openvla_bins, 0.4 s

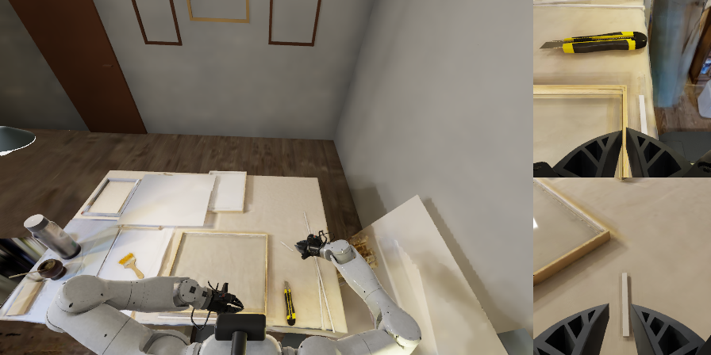R 165 353 1139, -66 7 75, 65 -46 61, 17. L -108 547 931, 75 47 46, -1 71 -71, 13. Camera 1136, 3 -71 -71

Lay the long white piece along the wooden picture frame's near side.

128 128 128 127 128 128 57 128 128 128 128 128 128 41
